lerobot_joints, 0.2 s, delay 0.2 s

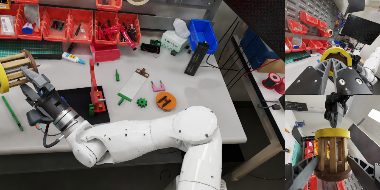R joints 8 -75 -33 -108 22 26 -58, 452 232 267, 54 78 33, -10 -33 94, 70. L joints 54 29 -41 -99 -114 11 -60, 421 331 305, 65 -74 -18, -65 -66 37, 0. Camera -15 -8 858, 60 -15 -79, 0 -98 18
{"right_j1.pos": 8.5, "right_j2.pos": -75.4, "right_j3.pos": -33.5, "right_j4.pos": -107.7, "right_j5.pos": 22.2, "right_j6.pos": 25.7, "right_j7.pos": -58.4, "right_grip.pos": 84, "left_j1.pos": 54.1, "left_j2.pos": 28.8, "left_j3.pos": -40.8, "left_j4.pos": -98.8, "left_j5.pos": -113.7, "left_j6.pos": 10.7, "left_j7.pos": -60.0, "left_grip.pos": 0}

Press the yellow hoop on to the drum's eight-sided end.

{"right_j1.pos": 8.5, "right_j2.pos": -75.4, "right_j3.pos": -33.5, "right_j4.pos": -107.7, "right_j5.pos": 22.2, "right_j6.pos": 25.7, "right_j7.pos": -58.4, "right_grip.pos": 35, "left_j1.pos": 55.6, "left_j2.pos": 25.8, "left_j3.pos": -43.6, "left_j4.pos": -95.5, "left_j5.pos": -112.1, "left_j6.pos": 11.3, "left_j7.pos": -59.9, "left_grip.pos": 0}
